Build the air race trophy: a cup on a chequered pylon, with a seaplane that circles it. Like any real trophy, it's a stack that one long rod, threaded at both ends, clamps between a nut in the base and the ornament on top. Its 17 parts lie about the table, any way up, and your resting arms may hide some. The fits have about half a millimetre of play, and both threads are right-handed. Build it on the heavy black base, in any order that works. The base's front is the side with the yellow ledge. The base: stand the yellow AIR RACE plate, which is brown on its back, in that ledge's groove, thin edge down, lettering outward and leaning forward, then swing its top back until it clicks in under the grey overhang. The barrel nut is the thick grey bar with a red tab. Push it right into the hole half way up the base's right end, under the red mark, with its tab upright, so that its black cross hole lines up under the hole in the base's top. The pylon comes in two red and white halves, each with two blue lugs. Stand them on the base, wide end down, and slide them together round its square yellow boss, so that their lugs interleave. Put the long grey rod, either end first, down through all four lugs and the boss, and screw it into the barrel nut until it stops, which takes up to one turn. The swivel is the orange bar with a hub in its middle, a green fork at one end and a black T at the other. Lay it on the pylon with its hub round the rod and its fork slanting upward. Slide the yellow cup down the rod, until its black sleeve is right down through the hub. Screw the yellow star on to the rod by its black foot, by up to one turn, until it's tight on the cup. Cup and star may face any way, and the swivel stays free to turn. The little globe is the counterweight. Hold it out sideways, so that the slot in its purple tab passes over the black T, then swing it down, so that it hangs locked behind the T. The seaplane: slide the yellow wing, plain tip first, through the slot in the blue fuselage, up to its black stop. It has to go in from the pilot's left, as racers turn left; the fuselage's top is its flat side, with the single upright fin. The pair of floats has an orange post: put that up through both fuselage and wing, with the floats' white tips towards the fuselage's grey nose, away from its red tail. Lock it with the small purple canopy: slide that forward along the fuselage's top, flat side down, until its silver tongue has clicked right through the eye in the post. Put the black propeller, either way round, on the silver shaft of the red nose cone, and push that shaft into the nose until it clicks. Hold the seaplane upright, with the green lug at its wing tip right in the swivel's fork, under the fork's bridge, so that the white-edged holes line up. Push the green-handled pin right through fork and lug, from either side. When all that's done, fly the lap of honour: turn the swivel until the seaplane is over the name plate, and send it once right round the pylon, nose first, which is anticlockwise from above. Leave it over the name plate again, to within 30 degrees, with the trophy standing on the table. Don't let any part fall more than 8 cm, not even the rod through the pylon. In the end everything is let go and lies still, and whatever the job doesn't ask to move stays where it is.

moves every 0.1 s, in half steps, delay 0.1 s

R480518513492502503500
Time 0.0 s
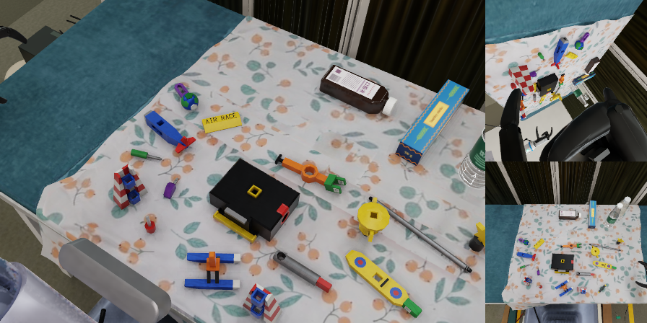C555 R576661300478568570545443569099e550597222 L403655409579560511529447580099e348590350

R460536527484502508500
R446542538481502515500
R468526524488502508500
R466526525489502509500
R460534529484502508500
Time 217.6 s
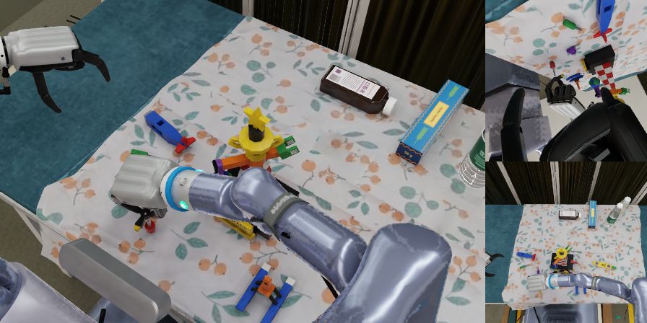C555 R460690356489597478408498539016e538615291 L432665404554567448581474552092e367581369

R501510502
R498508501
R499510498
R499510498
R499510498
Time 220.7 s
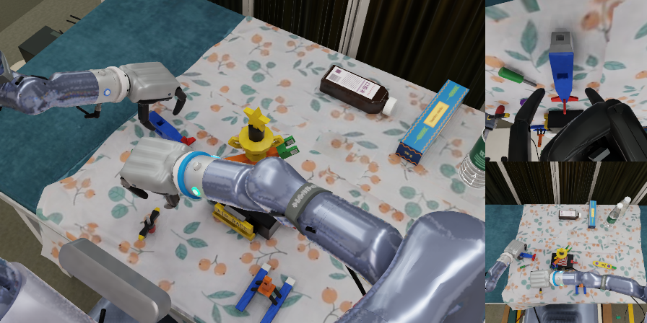C555 R467675356485596477411497546032e545602289 L463696413534586462572501569049e396594379

R518458495
R518458495500506500500
R519444489498508501500
R527430494500508500500
R517456496
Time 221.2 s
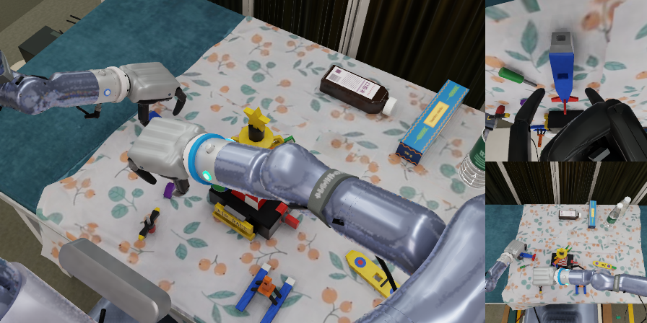C555 R473661354483596477415497552032e550588284 L463696413534586462572502569049e396594379

R520458494500506500500
R527448487497510502500
R538434489499514503500
R551452483499518503500
R563470475499520506500
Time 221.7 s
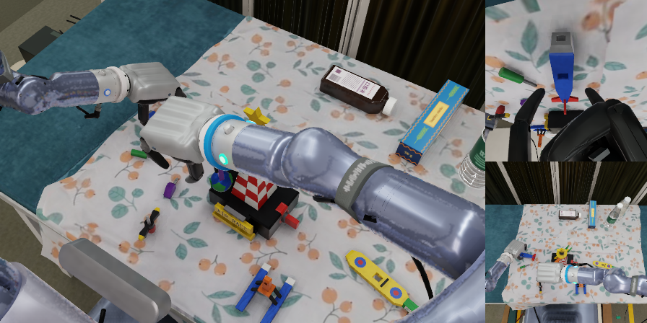C555 R480648351479595478420496559032e553577276 L463696413534586462572502569049e396594379

R570480475499524506500
R544488483499514503500e509486453
R542488484498514504500
R553484474497520509500
R569484473497524507500
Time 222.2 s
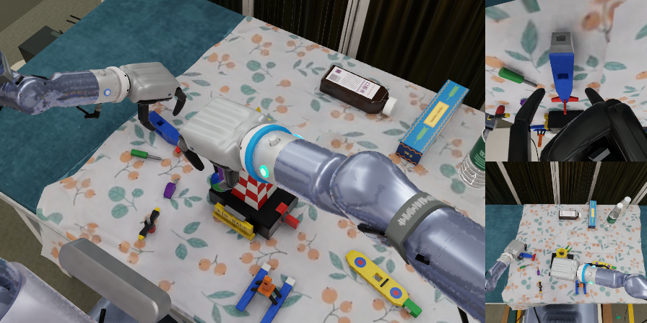C555 R494645345471594482431493572032e556573261 L463696413534586462572502569049e396594379

R543490481498516504500
R541488482499514506500
R552484477500518507500
R572484474500524507500
R543490481501514504500
